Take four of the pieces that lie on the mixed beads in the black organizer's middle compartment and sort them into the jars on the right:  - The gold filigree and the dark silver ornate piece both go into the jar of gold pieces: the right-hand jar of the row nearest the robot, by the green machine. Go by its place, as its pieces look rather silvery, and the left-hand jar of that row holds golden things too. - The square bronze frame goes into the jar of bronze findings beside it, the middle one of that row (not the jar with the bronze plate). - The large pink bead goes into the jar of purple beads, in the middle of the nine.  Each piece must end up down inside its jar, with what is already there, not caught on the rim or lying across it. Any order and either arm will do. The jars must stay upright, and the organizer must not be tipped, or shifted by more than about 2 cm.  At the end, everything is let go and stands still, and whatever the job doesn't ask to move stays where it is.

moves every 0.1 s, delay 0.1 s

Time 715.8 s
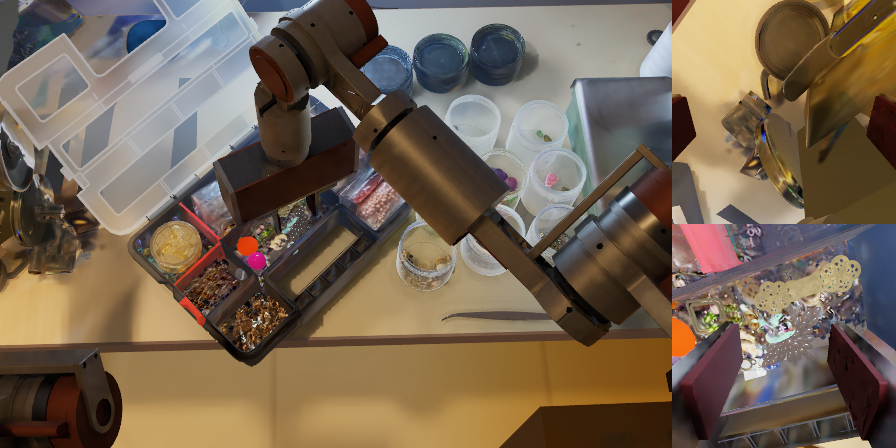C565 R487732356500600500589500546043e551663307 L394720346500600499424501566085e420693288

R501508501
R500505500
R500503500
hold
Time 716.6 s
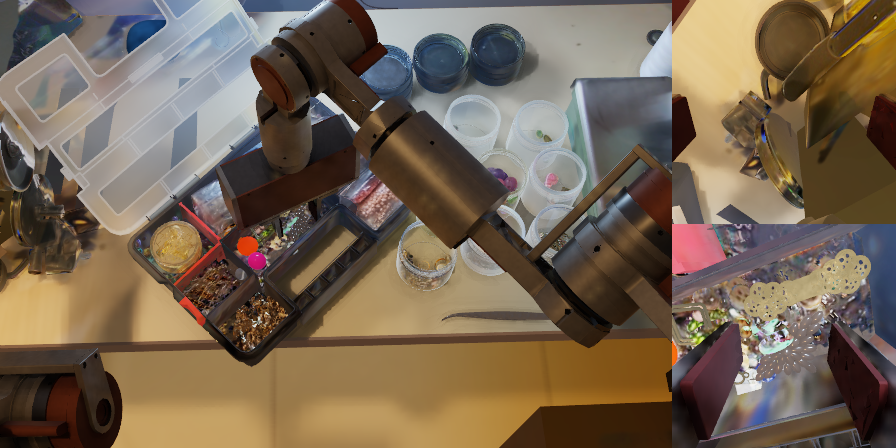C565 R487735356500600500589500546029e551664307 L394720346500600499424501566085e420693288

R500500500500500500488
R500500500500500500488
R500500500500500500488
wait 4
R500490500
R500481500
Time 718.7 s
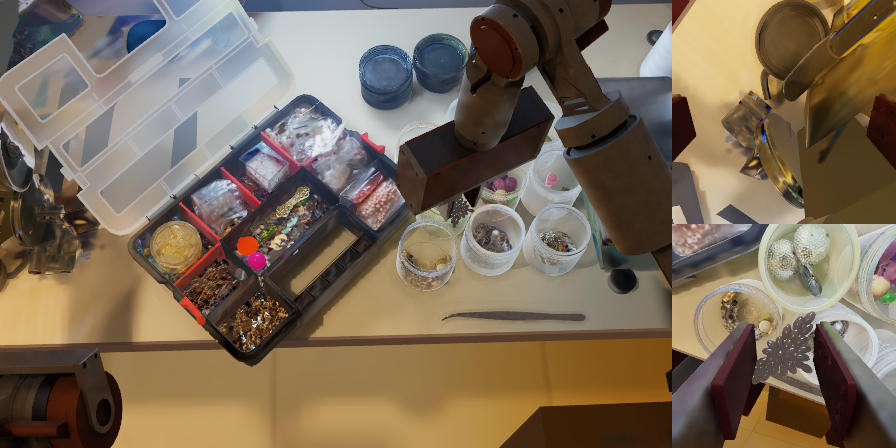C565 R541717353500600501589500546029e593683308 L394720346500600499424501566085e420693288

R560502495e538514486
R559502495e536512485
R545510495499502500490
R533517497
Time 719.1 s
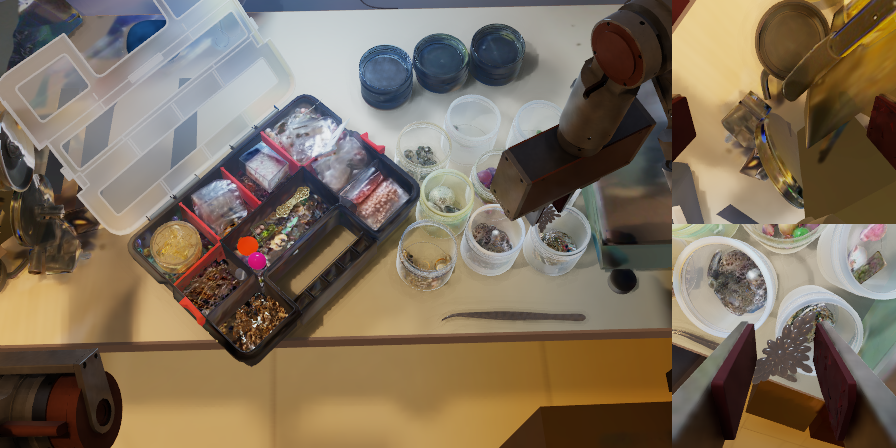C565 R564719352500600500589500545029e608688303 L394720346500600499424501566085e420693288

R516516498
R505511499
R500505500
hold
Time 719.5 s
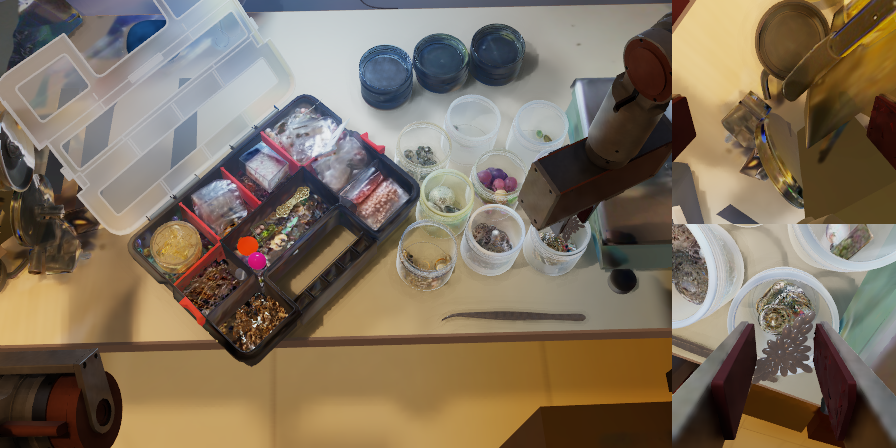C565 R567724352500600500589500545029e613690300 L394720346500600499424501566085e420693288

hold
hold
R500504500
R500508499500499500490
R500514499
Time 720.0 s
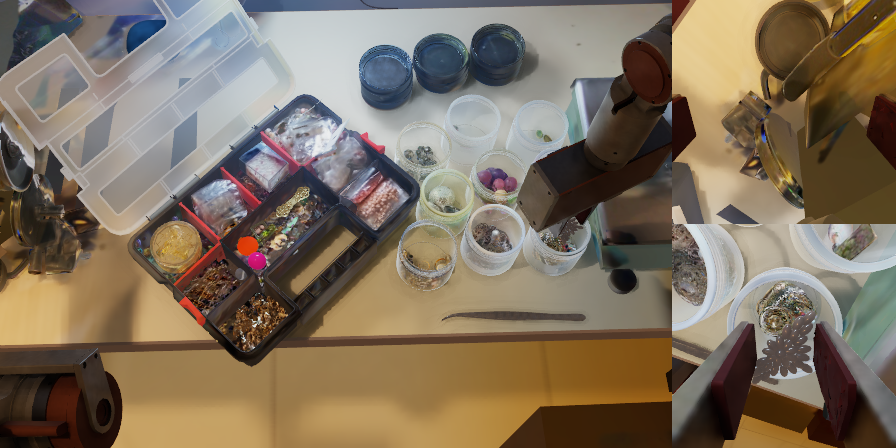C565 R567725352499600500589501546029e613691299 L394720346500600499424501566085e420693288

R500518500
R500520500
R500520499
R500516499
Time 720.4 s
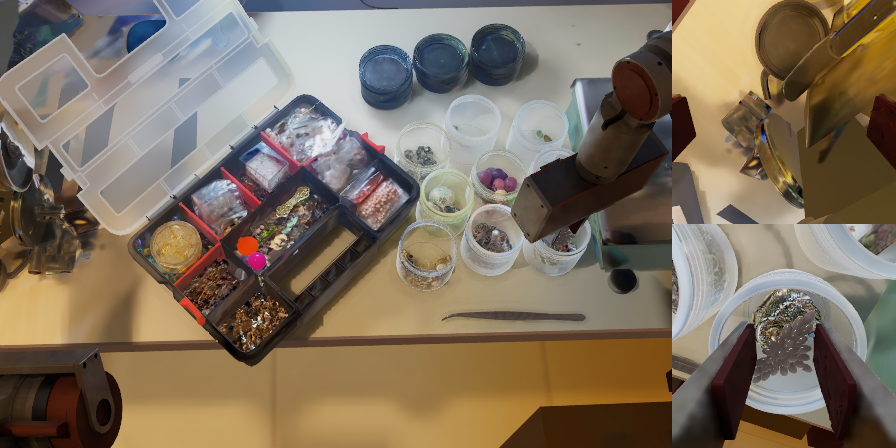C565 R567733352499600500589501546029e613693296 L394720346500600499424501566085e420693288

R500512499
R501506500500500500514
R501501500500500500506
hold
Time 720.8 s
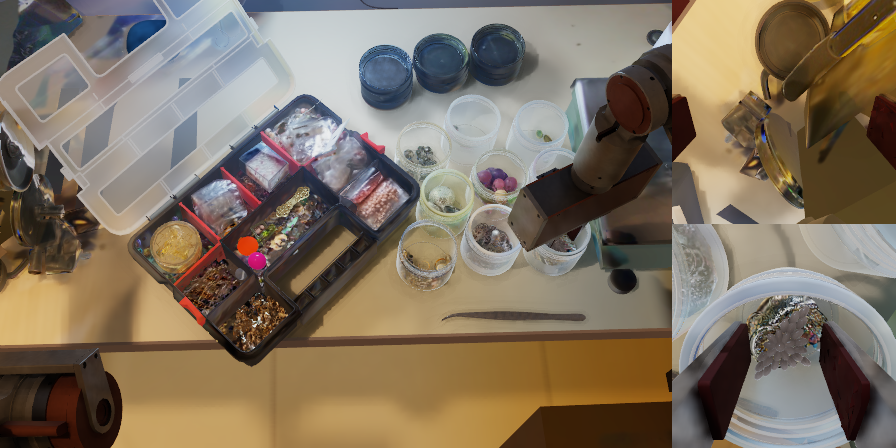C565 R567736351499600499589501546037e614694295 L394720346500600499424501566085e420693288

hold
hold
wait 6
R500488500
R500475500
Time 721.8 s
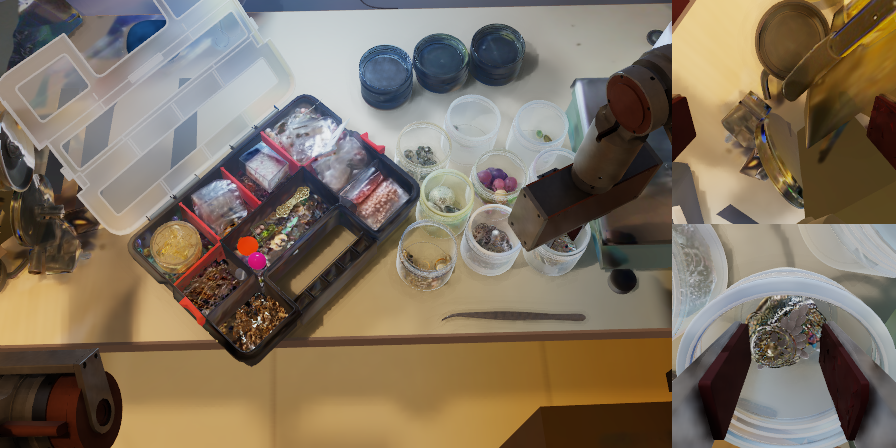C565 R567735351500600499589500546035e613693296 L394720346500600499424501566085e420693288

R494459501501498500500
R488450500501496500500
R463467498501494501500
R442487495501493501500
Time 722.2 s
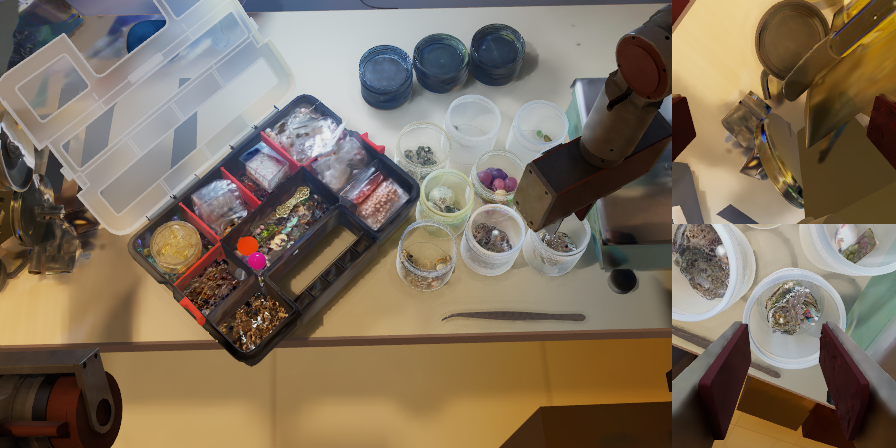C565 R561718351500600501586500551035e607688302 L394720346500600499424501566085e420693288

R434497493501493501471
R433498494501494501471
R433499493501493501488e447496500
R433499493501493501500e447494497
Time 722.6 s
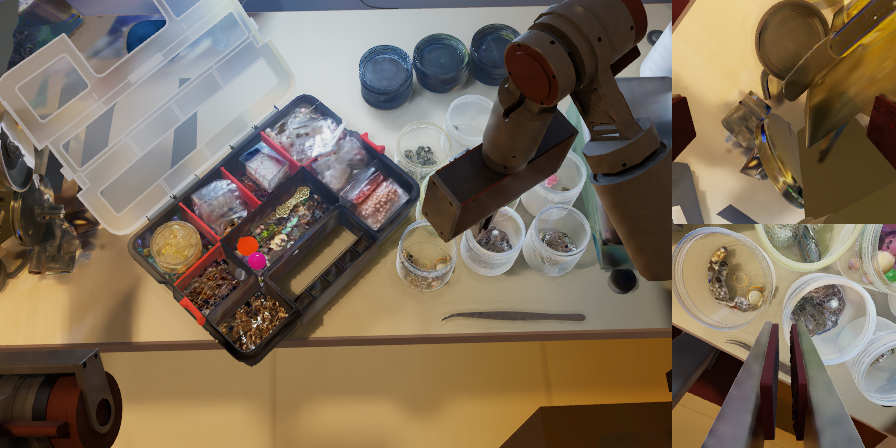C565 R533718347499600501581500559003e588686304 L394720346500600499424501566085e420693288

R433500493501494501500
R433499493502493501500
R433499493502493501500
R433499493501493501505
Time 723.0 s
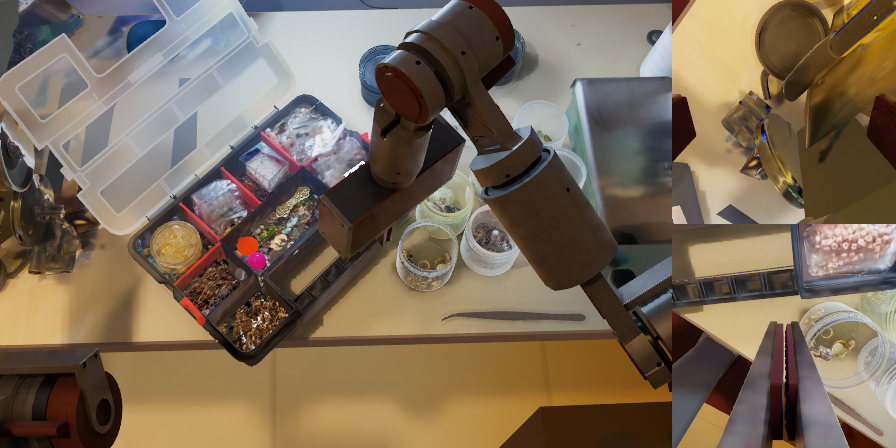C565 R505718344497600503575501566000e567680303 L394720346500600499424501566085e420693288

R436499493501493501505
R438500493501494500500
R456513495501496500500
R473524497501497501500
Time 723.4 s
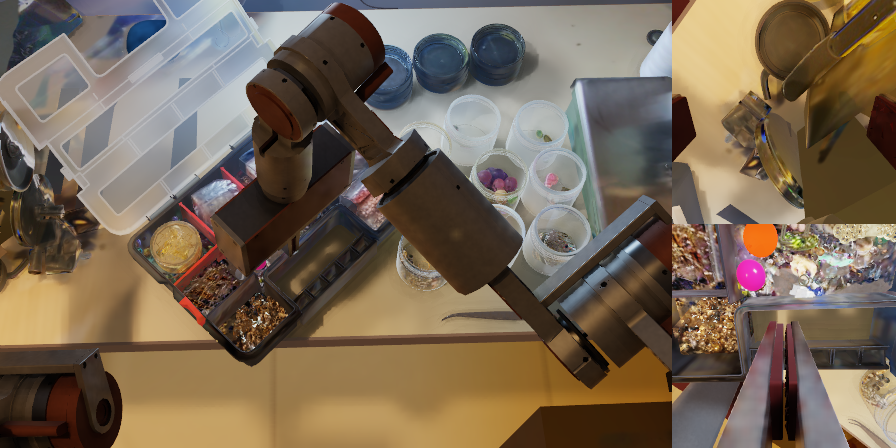C565 R481720341495600504569500572001e553673301 L394720346500600499424501566085e420693288

R489521498
R497511500
R500505500
hold
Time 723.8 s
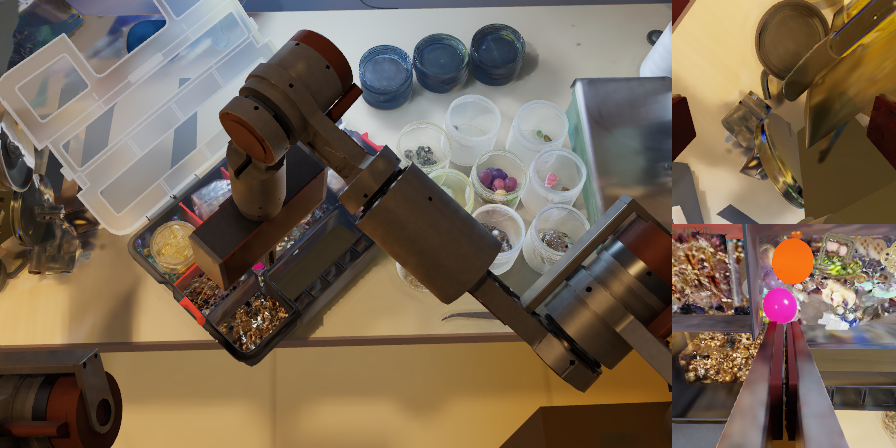C565 R479726340495600504569500573001e551673300 L394720346500600499424501566085e420693288

hold
hold
R495502505
R489504510
R493505509e505476521
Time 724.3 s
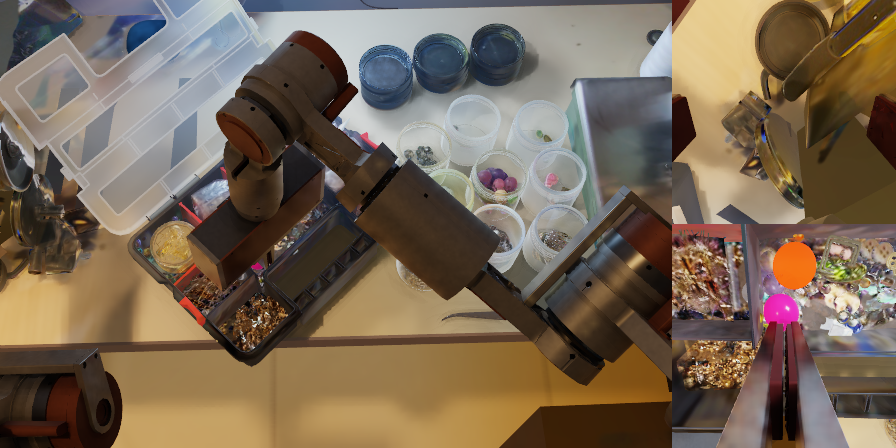C565 R476728342495600504569501573001e551670302 L394720346500600499424501566085e420693288

R500507505e503491508
R501507501
R500506500
R504503504499500499500
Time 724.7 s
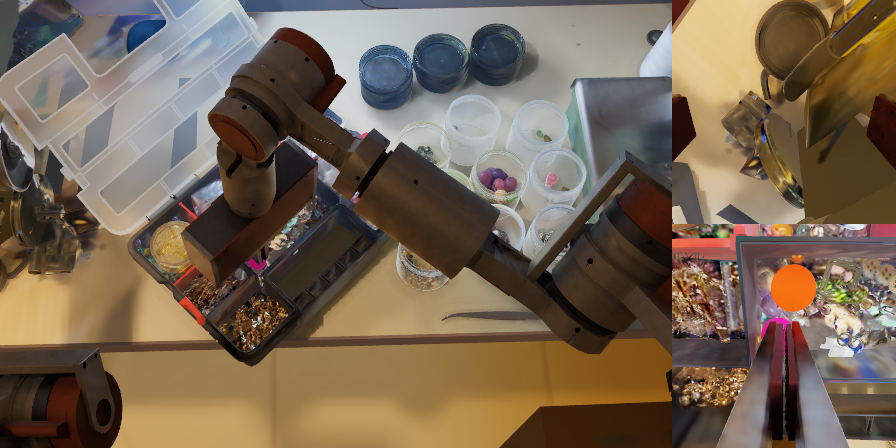C565 R476730343495600504569500573001e552666307 L394720346500600499424501566085e420693288

R507500509
R509500511499501498500
R510501511
R500500500500500500500
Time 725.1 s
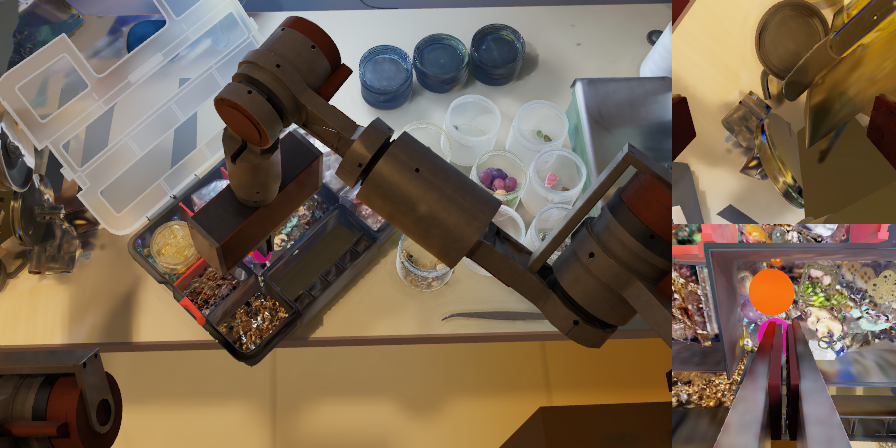C565 R478730346496600502569501573002e553665307 L394720346500600499424501566085e420693288

R500500500
R502501502
R502501502
hold
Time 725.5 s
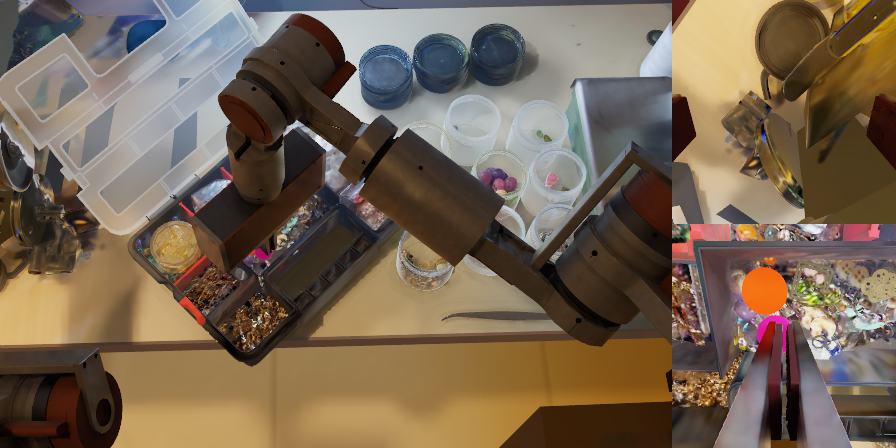C565 R478730346496600503569501573002e553665308 L394720346500600499424501566085e420693288

hold
R500496500
R500493500
R498493499500500500530
R496493499500500501530e495504494
R497498499500500501513e495507492
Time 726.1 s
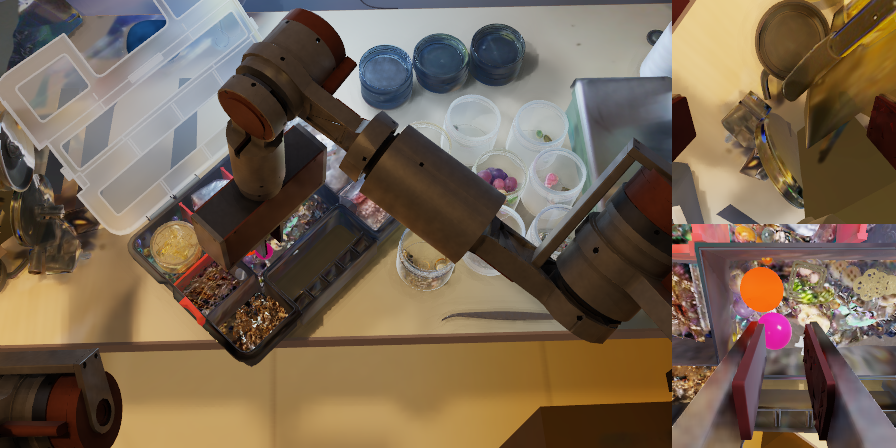C565 R478727347496600503569500572031e553665308 L394720346500600499424501566085e420693288

R498505498
R500504500
R500501500
hold
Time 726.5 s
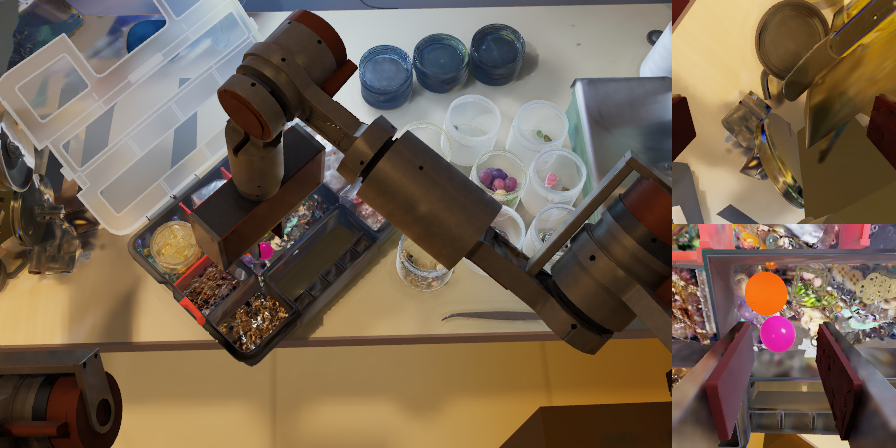C565 R478728346496600503569501572031e552666306 L394720346500600499424501566085e420693288

hold
R499501498500500501500
R499502496
R499508497
R499513499
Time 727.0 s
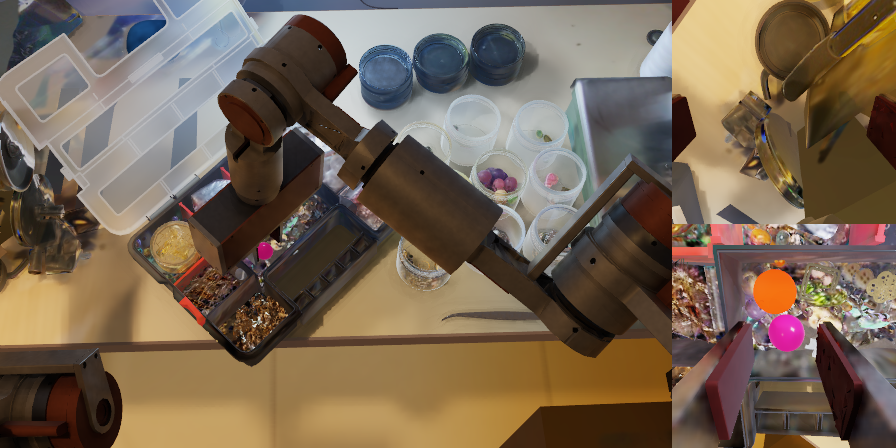C565 R477730345494600503569502573031e552667305 L394720346500600499424501566085e420693288

R500513500e498510491
R500510500e497509491
R500505499
Re500504497
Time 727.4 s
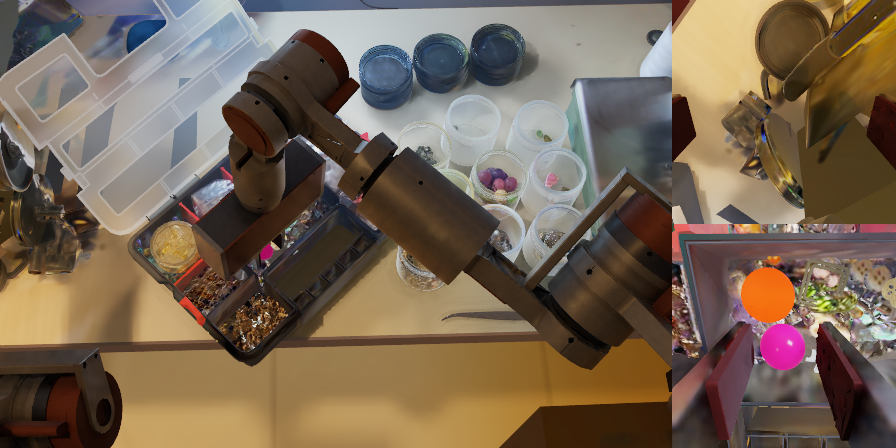C565 R478734345495600503569501572031e552669304 L394720346500600499424501566085e420693288

hold
hold
hold
hold
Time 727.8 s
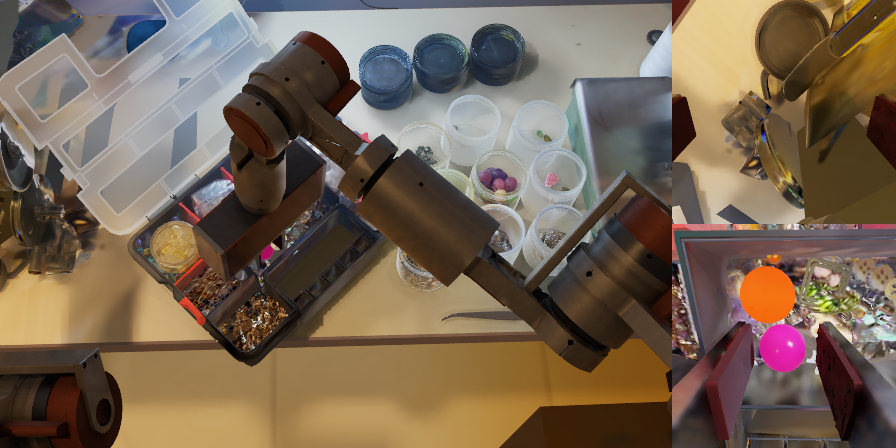C565 R478734346495600503569502572031e552670303 L394720346500600499424501566085e420693288

R500500500500500501478
R500500500500500501478
R500500500500500500490
R500500500500500500490
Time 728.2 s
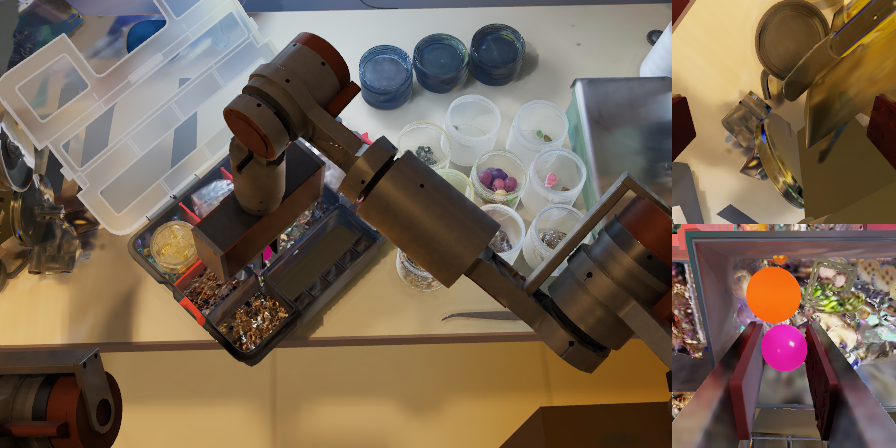C565 R477734345494600503569502573020e552669303 L394720346500600499424501566085e420693288

R500500500500500500490
R500489500
R500478500
R504465502
R508456503
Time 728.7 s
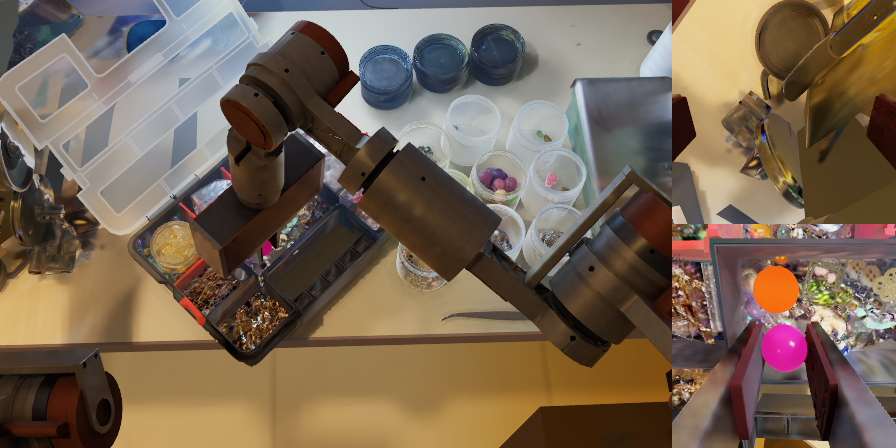C565 R478725345494600503568502573020e554668305 L394720346500600499424501566085e420693288

R531470511e518502508
R553487517500500499490e533515507
R563498519499502498490
R562499519
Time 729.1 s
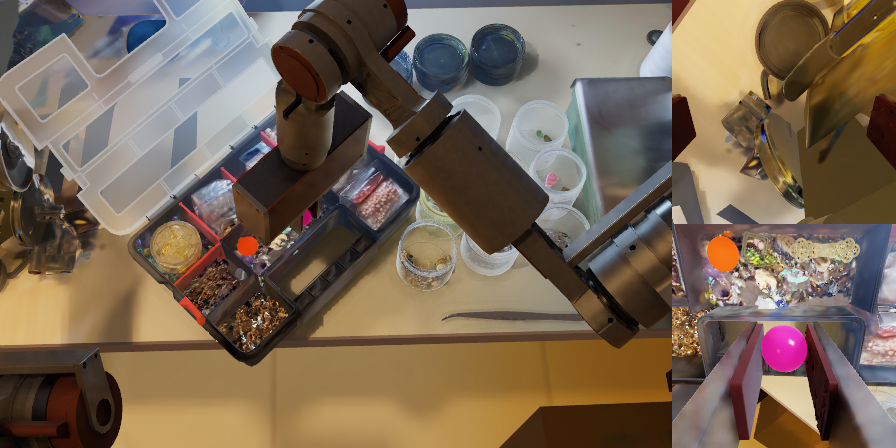C565 R496717351496600503569501573020e564670310 L394720346500600499424501566085e420693288

R563500519499500498490
R563500519
R562499519499501499490e535511501
R563500519499501498490e531510498
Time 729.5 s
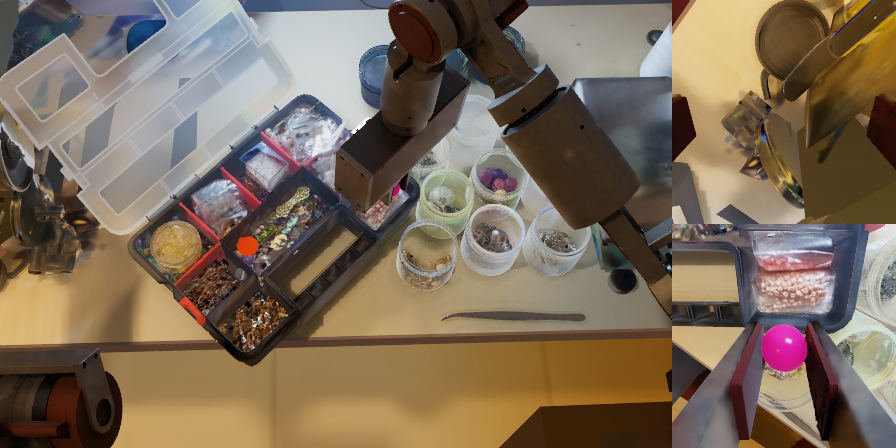C565 R521716360497600502568501573020e581673313 L394720346500600499424501566085e420693288

R561500518
R561499518499501499490
R550506515
R538514511e516508494
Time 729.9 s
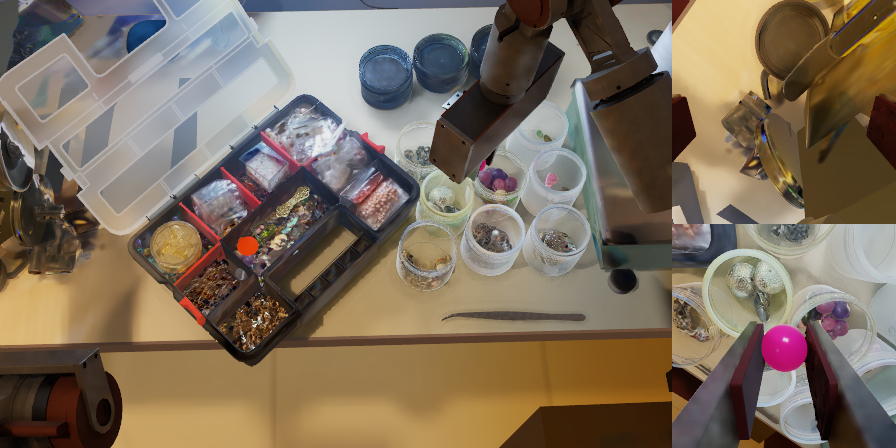C565 R546717368499600500569500573020e593676313 L394720346500600499424501566085e420693288

R519513506e502509493
R505511501
R500506500
hold
